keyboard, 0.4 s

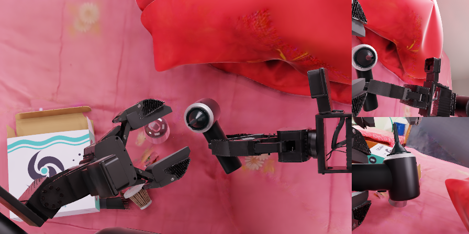R 78 879 116, -92 38 5, 38 89 24, 41. L 4 798 129, 78 41 47, 41 23 -88, 63. Camera 994, 0 98 19, 100 0 0

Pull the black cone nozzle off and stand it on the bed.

R> x41 L> d13 f6 w8 x40
